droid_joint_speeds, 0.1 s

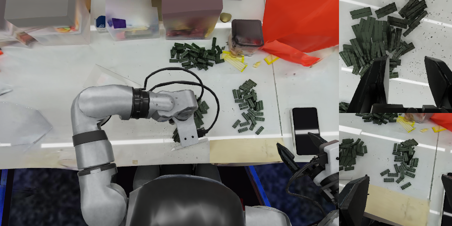R joints 21 -38 -69 -49 27 74 72, 168 -273 200, 73 34 -59, 40 -92 -3, 80. L joints -98 37 -98 -13 -5 13 -67, 214 13 79, -9 0 -100, -34 94 3, 39. Camera 126 36 711, 17 2 -99, 9 -100 0

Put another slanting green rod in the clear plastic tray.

[0.00, 0.00, 0.00, 0.00, 0.00, 0.00, 0.00, 0.00, 0.16, -0.79, 0.09, 0.14, -0.17, 0.93, 0.13, 0.51]
